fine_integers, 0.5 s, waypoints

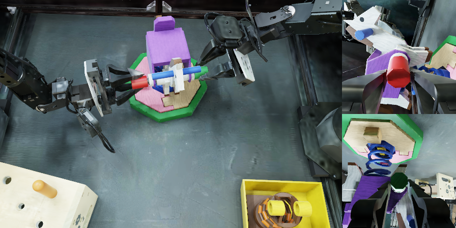R 122 -104 139, -11 73 -68, -97 -24 -10, 26. L 100 35 132, 20 -98 3, -17 -6 -98, 26. Camera -261 -11 699, 44 -4 -90, 1 -100 5
12247,-10379,13897,-19617,14699,7705,2575,9961,3536,13249,-4175,21416,-22381,2568

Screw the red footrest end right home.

12257,-10259,14021,-19505,14750,7762,0,9212,3375,13326,2872,18831,-18590,0
